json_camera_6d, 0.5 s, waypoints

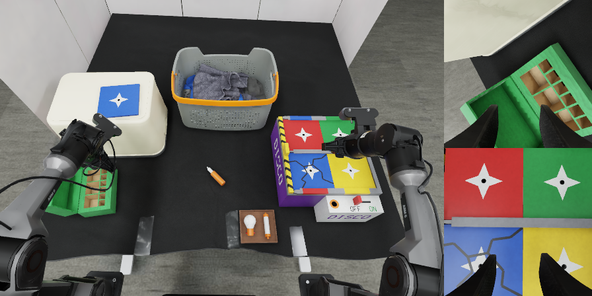R 333 0 720, -3 6 100, 100 -1 3, 35. L -378 24 740, -41 20 89, 74 64 19, 34. Camera 857, 2 -50 -87
{"right": {"position": [0.333, 0.000, 0.720], "rotation": [-0.011, -0.998, 0.063, 0.999, -0.009, 0.031], "gripper": 0.035}, "left": {"position": [-0.378, 0.024, 0.740], "rotation": [0.533, -0.740, 0.411, 0.741, 0.642, 0.195], "gripper": 0.034}}

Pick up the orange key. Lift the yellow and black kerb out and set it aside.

{"right": {"position": [0.209, -0.012, 0.775], "rotation": [0.008, -0.981, 0.195, 0.999, 0.015, 0.035], "gripper": 0.036}, "left": {"position": [-0.235, 0.012, 0.799], "rotation": [0.957, -0.076, 0.280, 0.139, 0.967, -0.213], "gripper": 0.034}}
